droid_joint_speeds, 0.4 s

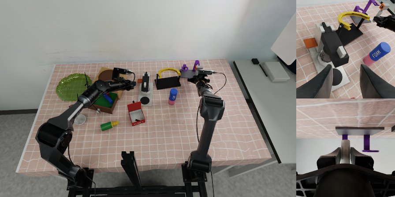R joints -16 132 -83 -19 -20 14, 599 -433 70, 89 -12 -43, 14 99 -1, 20. L joints -25 97 -78 -50 28 36, 415 11 247, 54 -64 -55, -56 -76 33, 33. Camera -158 -44 950, 55 -3 -83, -6 -100 0

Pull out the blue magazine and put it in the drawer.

[0.00, 0.00, 0.00, 0.00, 0.00, 0.00, 0.92, -0.02, 0.03, 0.03, -0.10, -0.17, -0.21, 0.66]
